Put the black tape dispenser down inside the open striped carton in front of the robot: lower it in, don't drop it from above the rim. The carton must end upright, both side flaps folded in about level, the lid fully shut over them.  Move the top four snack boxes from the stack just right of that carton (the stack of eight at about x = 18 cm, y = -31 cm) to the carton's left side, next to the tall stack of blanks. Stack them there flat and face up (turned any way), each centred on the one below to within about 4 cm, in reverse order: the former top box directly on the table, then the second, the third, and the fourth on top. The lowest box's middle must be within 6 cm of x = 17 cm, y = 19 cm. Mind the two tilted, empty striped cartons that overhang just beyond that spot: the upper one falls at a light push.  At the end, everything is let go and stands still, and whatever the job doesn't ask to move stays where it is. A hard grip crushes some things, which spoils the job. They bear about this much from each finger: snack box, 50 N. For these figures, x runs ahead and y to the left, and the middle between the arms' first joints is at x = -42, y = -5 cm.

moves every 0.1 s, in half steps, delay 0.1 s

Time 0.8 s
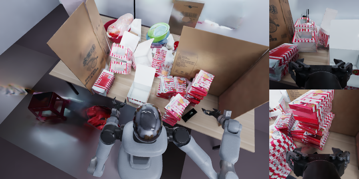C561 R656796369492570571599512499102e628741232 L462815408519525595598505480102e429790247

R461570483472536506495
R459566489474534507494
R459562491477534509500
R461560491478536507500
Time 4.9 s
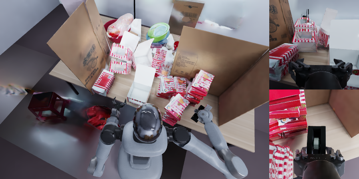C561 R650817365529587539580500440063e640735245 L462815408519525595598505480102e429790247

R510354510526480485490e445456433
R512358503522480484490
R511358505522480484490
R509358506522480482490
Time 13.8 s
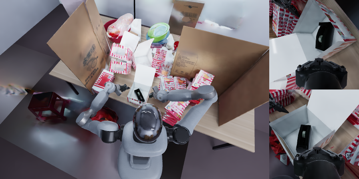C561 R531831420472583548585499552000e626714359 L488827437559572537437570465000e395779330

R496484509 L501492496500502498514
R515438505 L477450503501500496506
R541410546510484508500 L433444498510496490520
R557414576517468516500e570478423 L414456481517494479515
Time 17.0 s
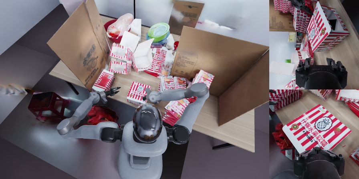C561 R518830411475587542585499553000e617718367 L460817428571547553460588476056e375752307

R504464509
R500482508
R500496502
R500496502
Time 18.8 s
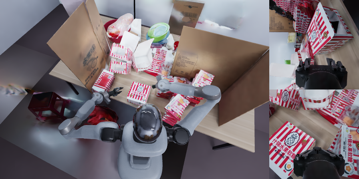C561 R547811435488588547596499527000e629708355 L470817427570547554460588475056e377757308

R597474591500526500500 L631488473
R596490593500524500500e486484507 L633488474
R596500597500520500500e478484516 L633488474
R595512599498518498500 L633486474
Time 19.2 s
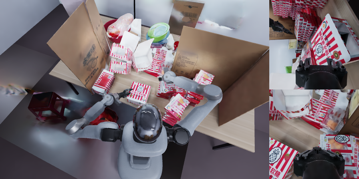C561 R565807452495588548599500511000e628706355 L495816423570547553460588475056e384771311

R593520600498520498500 L631486471
R584532592498518500500 L629488473
R580536585498516500500 L629490473
R553552548500510498500e465514531 L628488475
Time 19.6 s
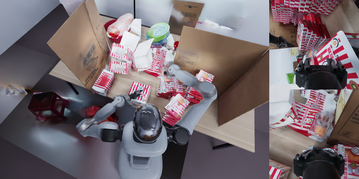C561 R581811471501588547600499500000e623708361 L520815418570547553460588475056e398786318

R525566518e472510525 L628490475
R509548475 L626490474
R509518459 L624494474
R500502453 L620496477
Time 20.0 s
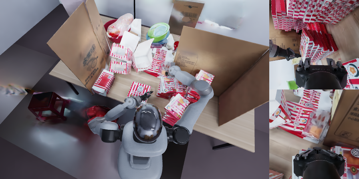C561 R586819473503588547600499497000e619710364 L546813414571547553460588476056e416798327

R492502453 L617498479
R490496492e489480504 L587500484
R493486531e464482523 L564500487
R503454554 L528502496
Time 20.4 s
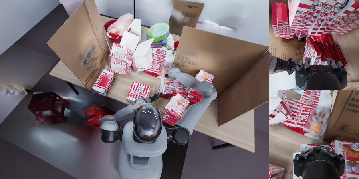C561 R585819469502588547600499497000e621707361 L566812410571546553460589476056e432804333

R511432552 L511500498
R507452532
R501480515
R500504498
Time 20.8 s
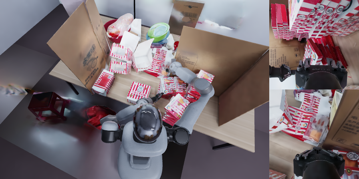C561 R586809477503588547600498497000e617704364 L569812409571546553460588476056e435804334

R498504498
R500504498
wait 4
L516510512
L532518523
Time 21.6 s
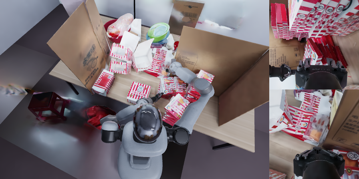C561 R586810477503588547600499497000e617704364 L569812410571547553460588476056e436804334

L537522527
L534524524
L532522523e522490529
L532520523e519486535
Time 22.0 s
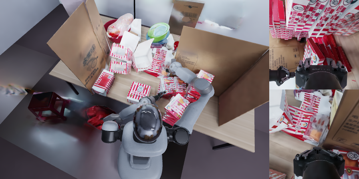C561 R586810477503588547600499497000e617704364 L576816415571546553460589476056e442805337

L517502514505500495494
L504486501509500488494
L495482493512500484488
L498476491512502482488
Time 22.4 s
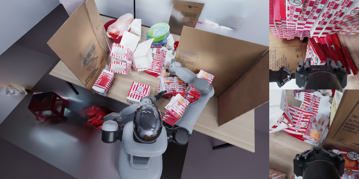C561 R586810477503588547600499497000e617704364 L579815418573540555465592480050e442804339

L497478493512502484488e474500488
L497480495509500486488e477498493
L499484496506500489488
L501488494504500493488
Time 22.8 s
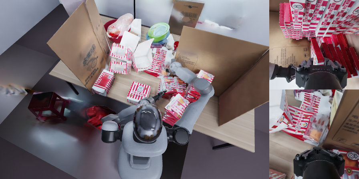C561 R586810477503588547600499497000e617704364 L578810417577527557475596488035e437804335

L499494494503500495488
L499494494503500495488
L491482496508500490488
L482466498514500483494e470498485
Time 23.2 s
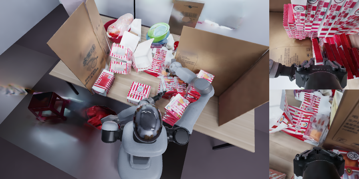C561 R586810477503588547600499497000e617704364 L578808417578521558480598491027e436805334

L484478499508500490488e477496493
L497492497503502497494
L503496495500502498494
L501498496500500498494
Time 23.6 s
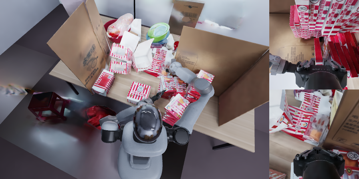C561 R586810477503588547600499497000e617704364 L575805417579514559486599496026e433804332

L500498498500500500504
hold
L500496498
L500496498
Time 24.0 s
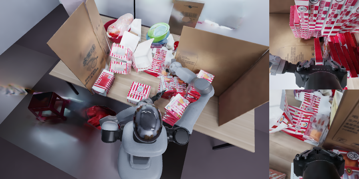C561 R586810477503588547600499497000e617704364 L575805417579514559486599496026e433804332

hold
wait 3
L469500503501500496500
L437500509503502495500
L397506514
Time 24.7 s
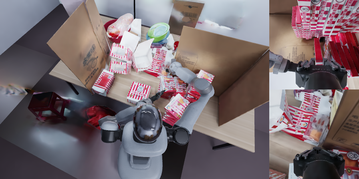C561 R586810477503588547600499497000e617704364 L571804417580512559488599497026e429803331

L379502512503502495500
L369502510
L369510508
L372508507
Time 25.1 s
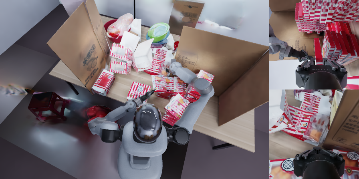C561 R586810477503588547600499497000e617704364 L547805419581509558490600499026e410795324

L372510507500502500500
L370512506
L367514510
L367518510500502502500e443438461
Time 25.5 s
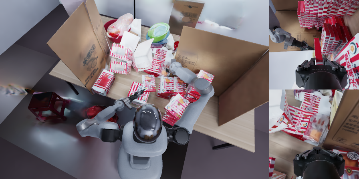C561 R586810477503588547600499497000e617704364 L521807420582508557491600499026e393782317

L366518512e452438465
L364518515
L364518513
L364520511500500502500
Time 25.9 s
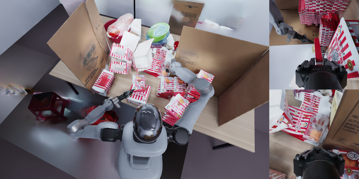C561 R586810477503588547600499497000e617704364 L495809421583508555491600500026e383769311

L362520511
L360520512498500502500
L360520512
L360530514
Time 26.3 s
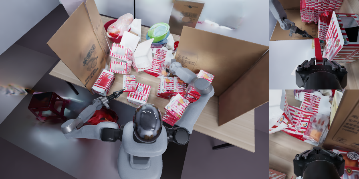C561 R586810477503588547600499497000e617704364 L469811423584507554491600500026e378759309

L362540513499500504500
L401582511
L438614513
L475638503
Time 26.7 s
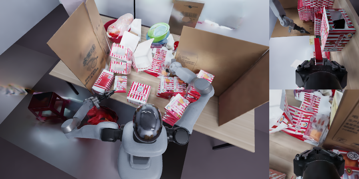C561 R586810477503588547600499497000e617704364 L448821424585508552490599501026e380762310

L478638507
L484622509e554568551
L485610505e554554555
L483586504
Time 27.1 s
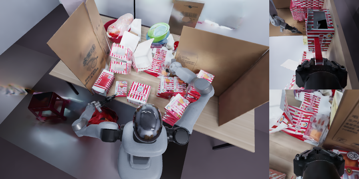C561 R586810477503588547600499497000e617704364 L447846424585508552491600500026e390778317

L485572503
L489536506494496509514
L492508507488496518512
L501488504484500525520e437428478
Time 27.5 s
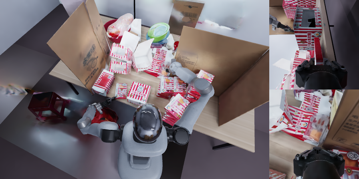C561 R586810477503588547600499497000e617704364 L446858425583514554486599496031e395782322

L516488501481502531513e439418487
L520492494479504532516
L518490492479504528510
L494490482486504519507
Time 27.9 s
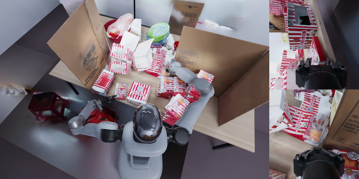C561 R586810477503588547600499497000e617704364 L445857426577540550464591482051e384768318

L471488473494502511500
L459480471497500505500
L465468474
L483474486e484462497
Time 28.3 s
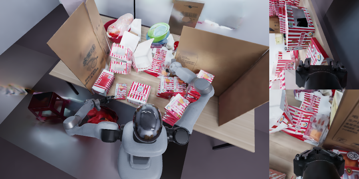C561 R586810477503588547600499497000e617704364 L440853422574548547457588478056e379759316

L496494491e493482503
L503504495
L498504500
L498504500
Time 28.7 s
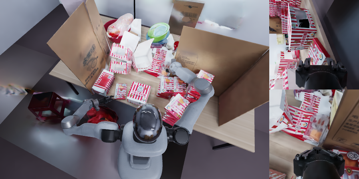C561 R586810477503588547600499497000e617704364 L439851420574548547457588478056e377755315

L496504499
L498504500
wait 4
R514518501500504500500 L508472493
R526536502500506500500 L517444487500496500500
R535558499498508500500 L531406480500496498500
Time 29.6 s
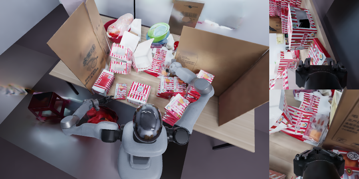C561 R587811477503588547600499496000e617705364 L439848420573548548457587477056e376752314

R533564499498508500500 L548386469500496498500
R519564498 L568384470502496498500
R505558497e487520513 L589392466501498496500
R497534477e500498500 L617420468501500496500
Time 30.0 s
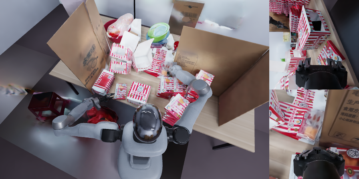C561 R592823477505588546600499492000e617710366 L447827416570548553459588475056e372735309

R497512458 L628442477500500498500
R490498453 L643468482
R483498455 L643480490501500496500
R479502455 L641490490
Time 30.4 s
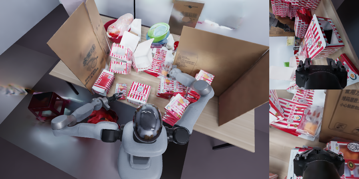C561 R591826471506588547600498491000e619709364 L470819413569548554459588474056e373735309

R480504453 L639490492502500498500
R488500489 L636490495
R498496526 L639490494501500496500e547624529
R511466554 L634492495500498498500e559628531
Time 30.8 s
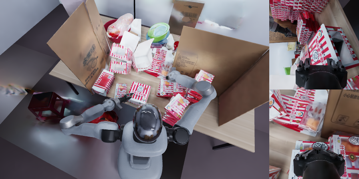C561 R588826466505589546600498492000e620707362 L497819412569548554460588474056e378755316

R518440559 L632492494
R518432557 L634490495
R517438551 L632494494500498498500
R510466529 L630498496
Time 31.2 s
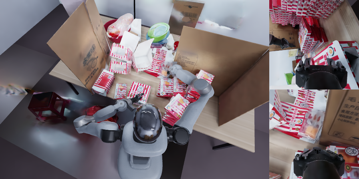C561 R591817475505589546600498492000e617706365 L524818411568547556461588473056e393778324

R503484513 L630500496
L625502499500498498500e612572541
L619502499e616564532
Re491488502 L591504497
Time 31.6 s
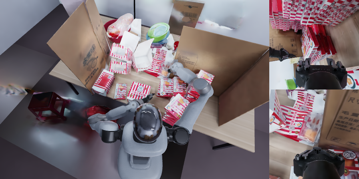C561 R593814478506588546600498492000e616705365 L551818411568546557462589473056e414794334

Re491488502 L563504502500498502500
L528504504
L510500502e513508497
L497502503e502506492
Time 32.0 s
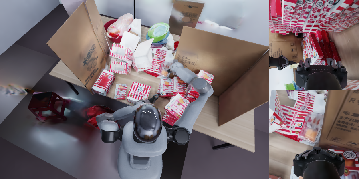C561 R592813478505588546600498492000e615704365 L562818410567547557462588473056e426799337

hold
hold
hold
hold
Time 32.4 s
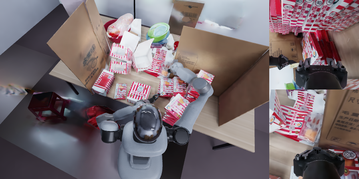C561 R592814478505589546600498492000e615704365 L562819410567547557462588473056e427800337

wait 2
L514510511
L530518521
L535522528
L531522527e538512504
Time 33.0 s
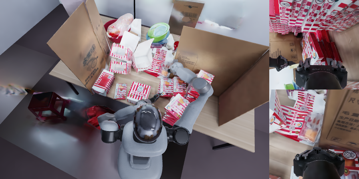C561 R592814478505589546600498492000e615704365 L565821413567547557462588473056e430801338

L528520529e536510504
L527518528
L513500517506500493494
L503482507513500487494
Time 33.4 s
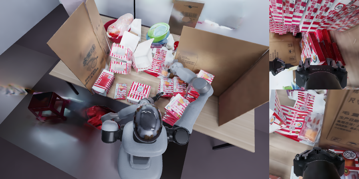C561 R592814478505589546600498492000e615704365 L571823418568546557463589474055e436802338

L495480497513500487488
L497474495514500485488
L497474497514500485488
L495480497511500486488
